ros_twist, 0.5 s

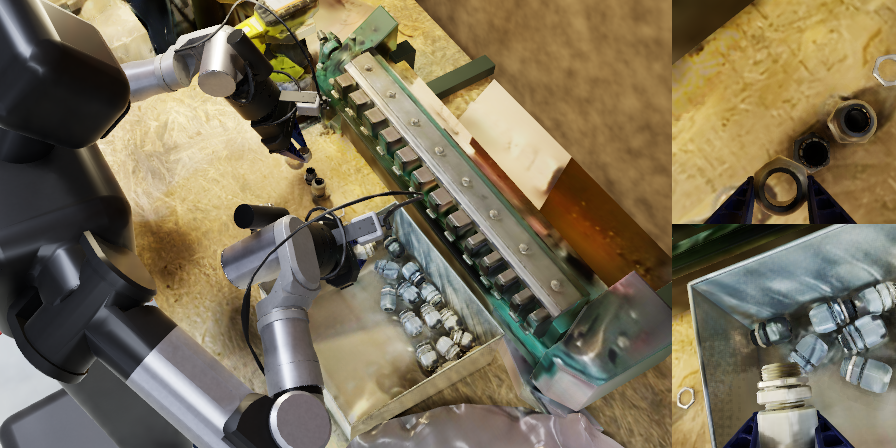R 408 -182 155, 68 11 -73, -16 -94 -29, 29. L 465 112 71, 40 -34 -85, -64 -77 1, 30. Camera 41 -701 1281, 27 45 -85, 85 -53 0

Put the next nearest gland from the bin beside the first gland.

right_twist: {linear: {x: 0.001, y: 0.000, z: 0.001}, angular: {x: 0.00, y: 0.00, z: 0.00}}
right_gripper: {position: 0.008}
left_twist: {linear: {x: 0.002, y: -0.036, z: -0.005}, angular: {x: 0.01, y: -0.01, z: -0.27}}
left_gripper: {position: 0.017}
